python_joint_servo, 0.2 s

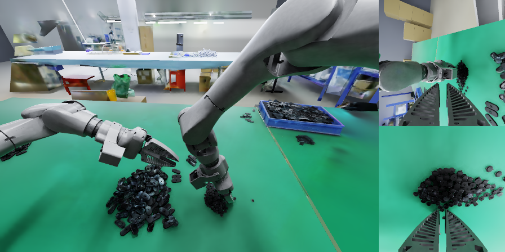R joints 43 6 -139 -101 93 -61 14, 243 -138 17, 4 -40 -92, 100 10 0, 13. L joints 41 71 33 -99 2 -69 -43, 245 78 222, -2 -87 -49, -10 49 -86, 17. Base. Camera -118 23 593, 84 1 -54, 1 -100 0
right.servo_j([0.752, 0.113, -2.420, -1.757, 1.625, -1.071, 0.241])
right.gripper.move(0.013)
left.servo_j([0.717, 1.246, 0.578, -1.726, 0.039, -1.201, -0.751])
left.gripper.move(0.017)
base.move(0.000, 0.000, 0.000)

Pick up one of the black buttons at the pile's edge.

right.servo_j([0.746, 0.112, -2.426, -1.755, 1.625, -1.070, 0.240])
right.gripper.move(0.014)
left.gripper.move(0.018)
base.move(0.000, 0.000, -0.011)
